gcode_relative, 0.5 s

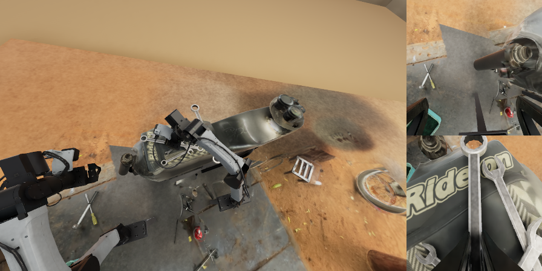R 351 22 15, 21 52 -83, 92 -39 -1, 14. L 270 349 59, 46 -2 -89, -2 -100 1, 98. Camera 58 -3 643, 41 -23 -88, -26 -96 13

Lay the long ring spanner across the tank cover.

T1 G91 G1 X0.5 Y2.4 Z32.8 A-1.0 B-4.3 C0.0 S0.0
